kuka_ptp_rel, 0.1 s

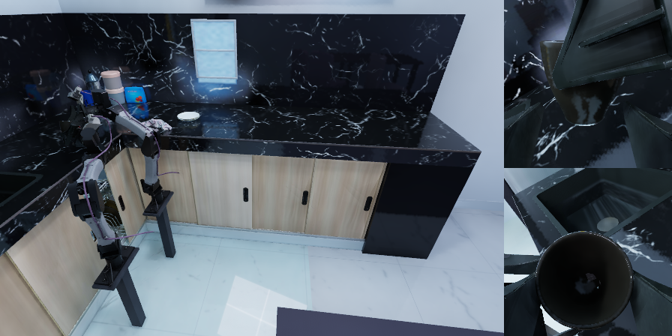R joints -10 78 108 -26 -69 22, 291 -116 160, 51 86 3, 83 -48 -30, 78. L joints -66 78 79 23 -36 41, 272 -90 125, 84 -44 32, -29 -86 -43, 80. Camera -712 956 649, 10 -85 -52, -99 -12 0

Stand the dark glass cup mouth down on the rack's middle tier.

R: GRIP(37.3)
L: PTP_REL {A1 0.24, A2 0.25, A3 0.23, A4 -0.06, A5 0.23, A6 -0.11}
L: GRIP(80.6)
